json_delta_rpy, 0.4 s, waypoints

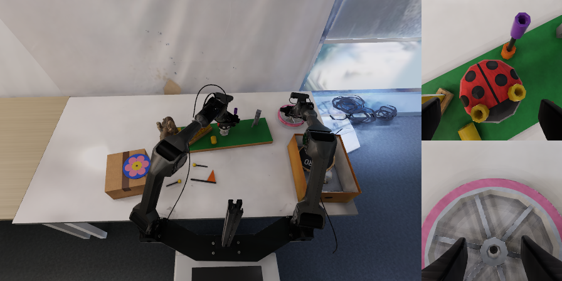R 582 -394 46, 56 -12 -82, -21 -98 0, 49. L 453 -8 159, 44 -18 -88, -38 -93 0, 90. Camera -196 46 966, 55 1 -84, 0 -100 -1

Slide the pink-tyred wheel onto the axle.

{"right": {"position": {"x": 0.8, "y": 0.4, "z": 3.8}, "rotation": {"roll": -0.1, "pitch": 0.3, "yaw": 0.6}, "grip": 0.06}, "left": {"position": {"x": -8.1, "y": 15.1, "z": 7.2}, "rotation": {"roll": -0.6, "pitch": 0.5, "yaw": 0.0}, "grip": 0.93}}
